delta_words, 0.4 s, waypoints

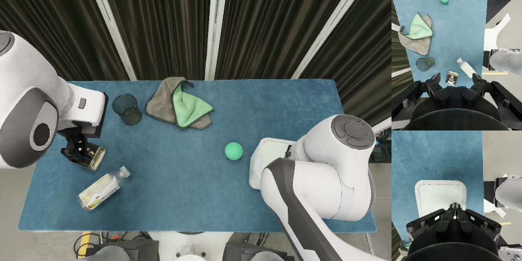R 258 684 158, 0 100 2, -17 2 -99, 1. L -260 554 214, 1 100 1, -5 1 -100, 85. Camera 869, 0 92 39, 100 0 0

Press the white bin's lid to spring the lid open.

R right 1 down 2 away 3 tipnear 1 close 1
